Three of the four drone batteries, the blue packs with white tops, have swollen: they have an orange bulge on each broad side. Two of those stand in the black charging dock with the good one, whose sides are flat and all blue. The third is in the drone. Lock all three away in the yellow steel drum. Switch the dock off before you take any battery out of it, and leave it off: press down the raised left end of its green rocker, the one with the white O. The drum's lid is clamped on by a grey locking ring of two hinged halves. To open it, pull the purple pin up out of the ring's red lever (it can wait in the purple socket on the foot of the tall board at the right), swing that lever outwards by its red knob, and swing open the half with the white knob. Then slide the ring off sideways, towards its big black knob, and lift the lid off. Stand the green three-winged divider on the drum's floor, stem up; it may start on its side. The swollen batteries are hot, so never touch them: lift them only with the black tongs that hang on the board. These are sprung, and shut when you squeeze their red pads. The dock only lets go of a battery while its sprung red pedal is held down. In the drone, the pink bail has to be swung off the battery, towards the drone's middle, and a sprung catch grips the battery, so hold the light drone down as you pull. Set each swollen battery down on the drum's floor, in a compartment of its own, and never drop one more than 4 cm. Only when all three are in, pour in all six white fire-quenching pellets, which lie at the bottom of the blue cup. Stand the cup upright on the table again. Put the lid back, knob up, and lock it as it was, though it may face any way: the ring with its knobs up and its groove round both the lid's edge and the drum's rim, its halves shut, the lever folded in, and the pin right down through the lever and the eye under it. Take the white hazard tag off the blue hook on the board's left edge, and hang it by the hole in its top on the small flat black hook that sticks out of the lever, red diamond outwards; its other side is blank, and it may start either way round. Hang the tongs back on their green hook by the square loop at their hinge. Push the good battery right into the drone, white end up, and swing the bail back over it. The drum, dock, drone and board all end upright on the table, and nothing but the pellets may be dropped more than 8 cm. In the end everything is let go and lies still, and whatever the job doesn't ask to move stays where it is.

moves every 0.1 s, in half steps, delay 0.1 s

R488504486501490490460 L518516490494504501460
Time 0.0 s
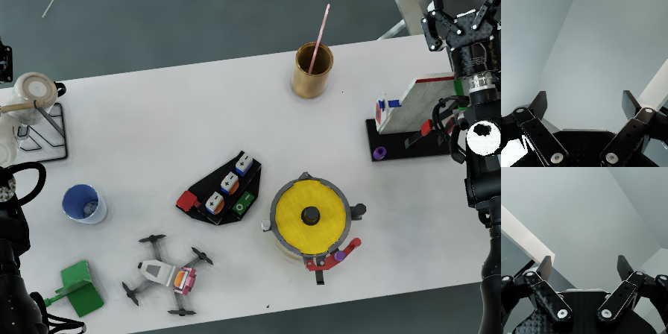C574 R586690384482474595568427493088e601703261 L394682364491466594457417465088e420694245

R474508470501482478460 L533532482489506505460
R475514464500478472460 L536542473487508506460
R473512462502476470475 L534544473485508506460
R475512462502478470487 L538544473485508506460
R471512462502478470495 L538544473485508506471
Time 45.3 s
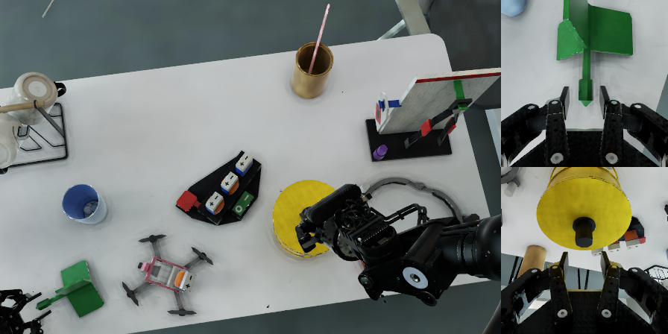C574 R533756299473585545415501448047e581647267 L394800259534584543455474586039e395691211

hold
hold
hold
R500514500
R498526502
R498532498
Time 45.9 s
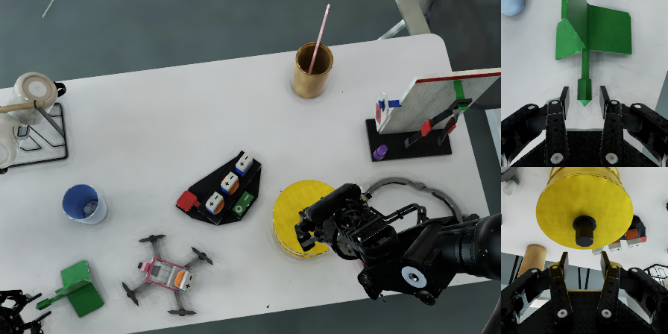C574 R532757300473585546415501448047e581648267 L394800259534584543455475586039e395691211

R501528496
R501524496
R501520496
R500518498e483506506
R500516498e483504504
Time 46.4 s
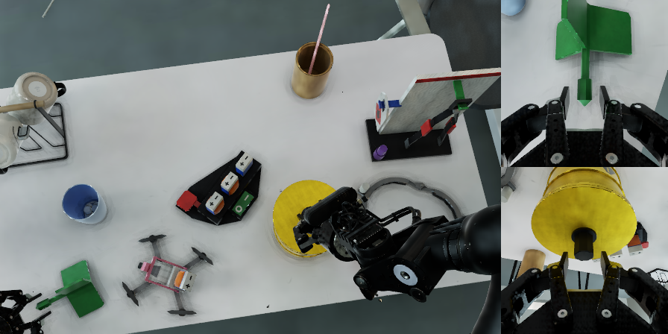C574 R532763300473585546415500448047e579653270 L394800259534584543455475586039e395691211

R498514498
R500514498
R503516496
R501516496
R501510496
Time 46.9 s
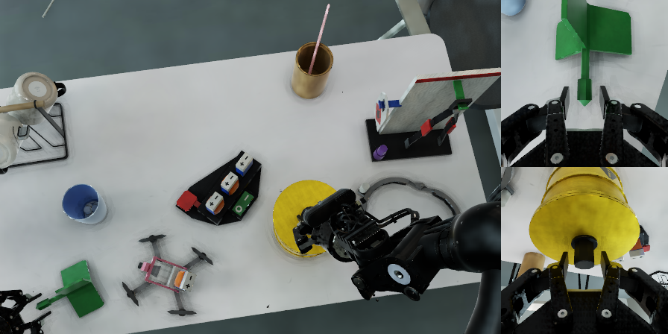C574 R532766300473585546415501448047e576654271 L394800259534584543455475586039e395691211

R500504498
hold
hold
R500502498500500500460 L500500500500500500460
R500502498500500500460 L500500500500500500460
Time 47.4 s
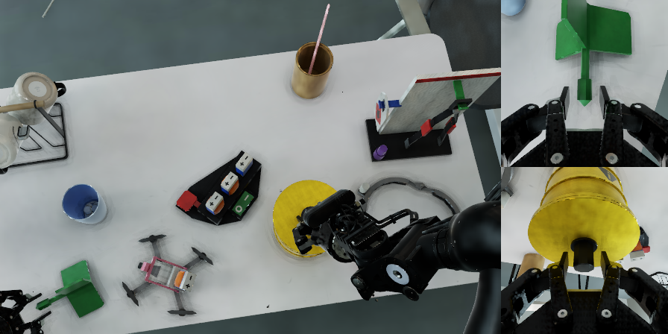C574 R532767300473585546415500448041e576655271 L394800259534584543455475586032e395691211

R500502498500500500466 L500500500500500500475
R500502498500500500473 L500500500500500500483
R500502498500500500473 L500500500500500500483
R500502498498500500473 L500500500500500500483
R500478498 L500474500
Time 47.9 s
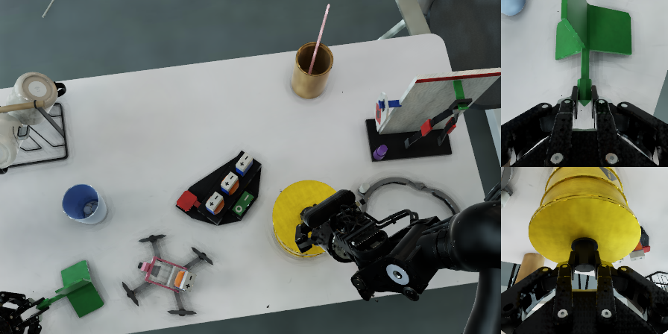C574 R532767300473585546415501448028e576655271 L394800259534584543455475586017e395690210

R500454500 L500448500
R486440524 L495430507505506509490
R478442541 L497426510508512515490
R472452555 L500440516511516522490
R471462559504502503490 L498460516514520526490
